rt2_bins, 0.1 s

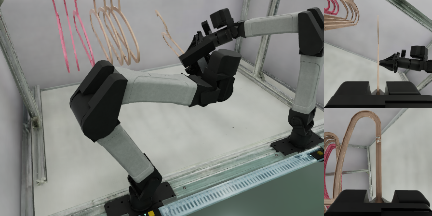R 392 -34 218, 47 76 -46, -10 -47 -88, 11. L 191 24 256, 99 -14 -5, -10 -88 46, 3. Camera -414 422 629, 75 -33 -58, -41 -91 0

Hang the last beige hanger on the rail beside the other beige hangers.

0 128 128 128 128 128 128 255 128 128 128 128 128 128 255
